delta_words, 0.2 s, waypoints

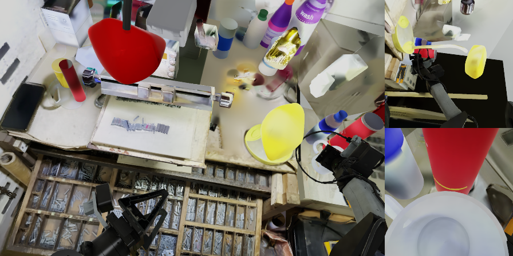R 598 750 334, 40 69 61, 84 0 -55, 80. L 4 497 101, 73 8 68, -2 -99 14, 98. Camera 732, 12 87 48, 99 -13 0

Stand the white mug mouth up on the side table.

R left 7 down 14 near 7 tipnear 1 tipleft 1 open 17 L right 0 tipaway 0
